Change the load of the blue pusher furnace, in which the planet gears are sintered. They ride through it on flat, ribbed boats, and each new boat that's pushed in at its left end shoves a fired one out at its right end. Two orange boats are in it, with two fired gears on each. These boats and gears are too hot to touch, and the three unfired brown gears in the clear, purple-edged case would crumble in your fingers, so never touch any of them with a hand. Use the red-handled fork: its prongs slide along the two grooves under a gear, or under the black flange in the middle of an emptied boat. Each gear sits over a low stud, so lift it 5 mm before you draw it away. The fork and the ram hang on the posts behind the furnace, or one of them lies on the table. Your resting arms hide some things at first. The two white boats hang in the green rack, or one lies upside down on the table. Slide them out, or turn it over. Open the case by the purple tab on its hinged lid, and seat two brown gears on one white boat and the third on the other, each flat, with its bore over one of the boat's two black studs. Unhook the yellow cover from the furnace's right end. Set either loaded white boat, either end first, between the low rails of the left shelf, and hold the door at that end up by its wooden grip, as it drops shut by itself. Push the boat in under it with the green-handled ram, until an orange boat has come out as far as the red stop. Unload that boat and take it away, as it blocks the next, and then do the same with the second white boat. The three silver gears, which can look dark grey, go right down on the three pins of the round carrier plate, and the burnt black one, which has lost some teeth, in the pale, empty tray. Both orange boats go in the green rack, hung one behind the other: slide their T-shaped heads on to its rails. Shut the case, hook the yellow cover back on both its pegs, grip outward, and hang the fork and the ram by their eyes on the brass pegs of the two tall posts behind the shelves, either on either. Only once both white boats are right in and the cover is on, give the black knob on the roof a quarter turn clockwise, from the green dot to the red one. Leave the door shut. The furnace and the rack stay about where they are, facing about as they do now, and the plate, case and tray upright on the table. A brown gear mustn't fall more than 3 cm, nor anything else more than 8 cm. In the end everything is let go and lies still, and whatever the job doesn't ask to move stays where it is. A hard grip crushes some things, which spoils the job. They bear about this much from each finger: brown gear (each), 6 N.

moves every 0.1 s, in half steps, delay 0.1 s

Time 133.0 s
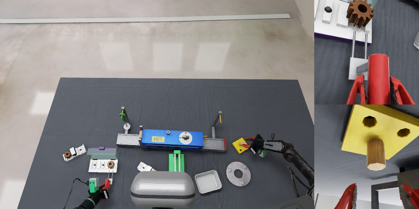C561 R622799349455582536437500422042 L429796291530569566592462498019

L500508500
L502506499
L502504500
L501504502
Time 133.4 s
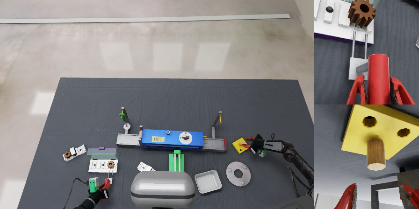C561 R622799349455582536437500422042 L428796291530569566592462498019

L501506502
L501504504
L501504504
L501504504
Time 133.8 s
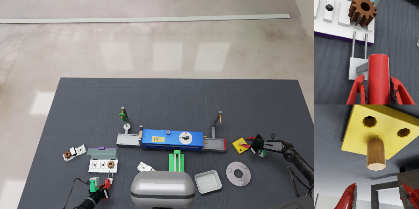C561 R622799349455582536437500422042 L428797292530569566592462499019

hold
hold
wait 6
L497502503
L495504505
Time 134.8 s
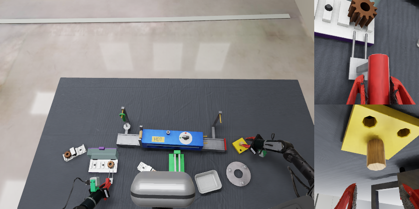C561 R622799349455582536437500422042 L429798292530569566592461499019

L497504505
L497506505
L500504508
L502500511
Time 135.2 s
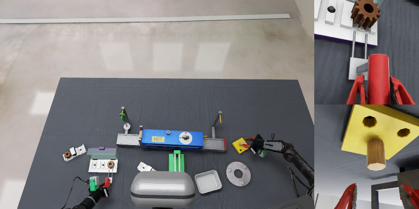C561 R622799349455582536437500422042 L428799293529569566592462499019

L503498513
L501498513
L501498513
L501498513
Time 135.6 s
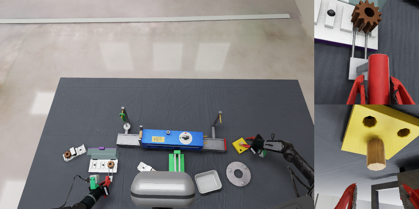C561 R622799349455582536437500422042 L428799295529569566592461499019

L502498519
L502498527
L503496530
L502496527
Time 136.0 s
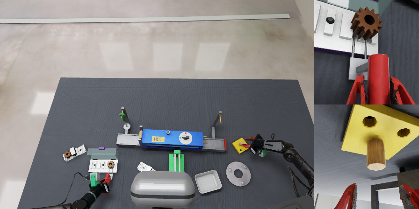C561 R622799349455582536437500422042 L428799299529569566592462499019

L503496523
L503498523
L503498515
L504496507
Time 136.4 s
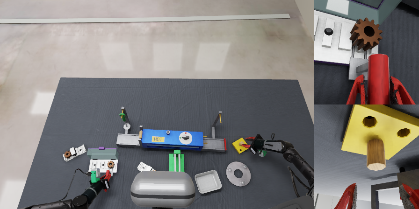C561 R622799349455582536437500422042 L428799303529569566592462499019

L502498500
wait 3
L500492500
L498482500
L498478501
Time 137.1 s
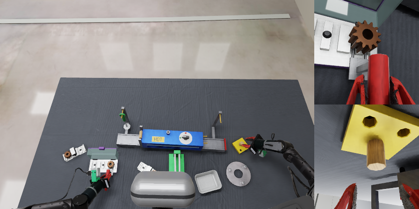C561 R622799349455582536437500422042 L428798304530569566592462499019

L498478500
L500472502
L498468501
L497466503
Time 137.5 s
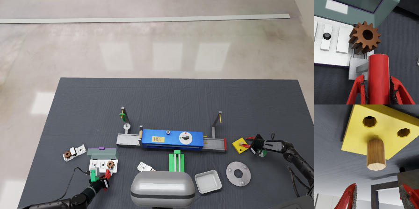C561 R622799349455582536437500422042 L428794303530570565592461499019

L497466503
L498466501
L497468503
L497478503
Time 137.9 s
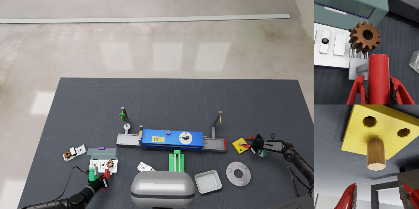C561 R622799349455582536437500422042 L428788303530570565592461499019

L497488503
L498496501
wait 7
L509502498500504502490
L534512494498514501490
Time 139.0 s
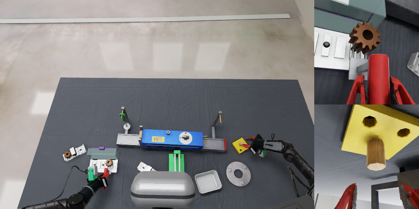C561 R622799349455582536437500422042 L428787303530569566593462498019

L569524487496528499490
L603530479495540497490
L622532471495548495490
L627528466497550493490
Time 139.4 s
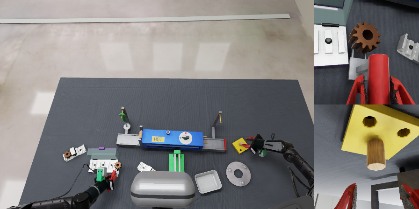C561 R622799349455582536437500422042 L443792299543571555590465475019

L619520464498544491490
L600512466498536491490
L567508475498524491490
L534506485497510493490
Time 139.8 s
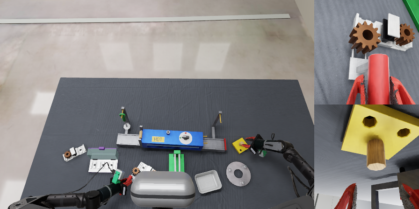C561 R622799349455582536437500422042 L461794294558569543580462453019

L512506493
L505504495
L503504495
L503504495
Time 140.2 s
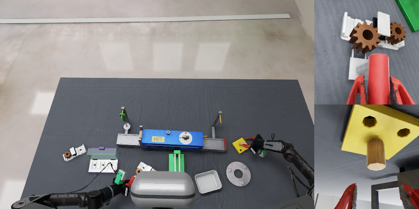C561 R622799349455582536437500422042 L462794294559569542579462452019

L503504495
L503502497
hold
hold
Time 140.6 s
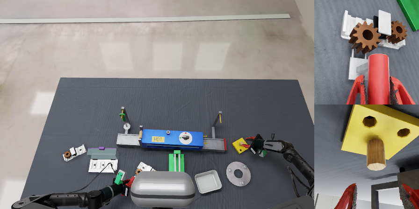C561 R622799349455582536437500422042 L462795294559569542579461453019

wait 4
L504502507
L505504513501500502490
L508504518
L506502520
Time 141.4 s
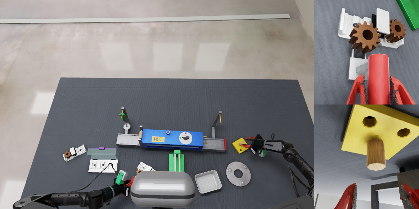C561 R622799349455582536437500422042 L463796294559569541579461453019

L506502520
L504502517
L505500515
L503500515
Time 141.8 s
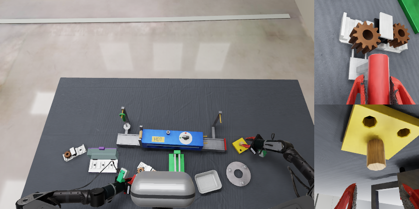C561 R622799349455582536437500422042 L464797296559570541579461453019

L503500515
L503500515
L502500511
L502498511
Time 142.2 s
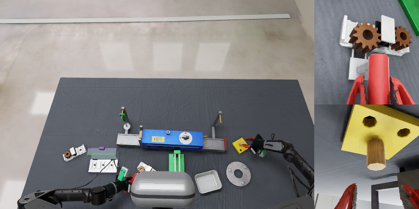C561 R622799349455582536437500422042 L465798298559570541579461453019

L502498511
L501498513
L501498513
L502498511
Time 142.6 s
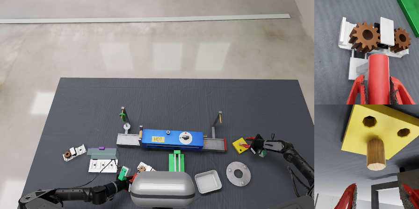C561 R622799349455582536437500422042 L466797299559570541579461453019

L502498511
L500498508
L500498508
L500500510
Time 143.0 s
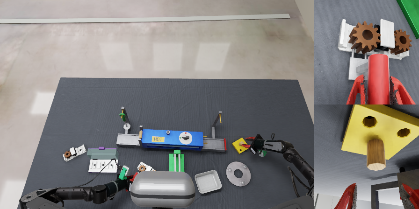C561 R622799349455582536437500422042 L466798299559569541579461453019

L500498510
L502498511
L502498511
L502498511
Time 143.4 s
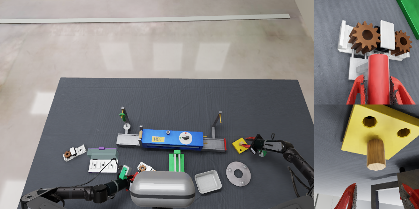C561 R622799349455582536437500422042 L467798300559569541579461453019

L500498510
L498498510
L498498508
L501496506
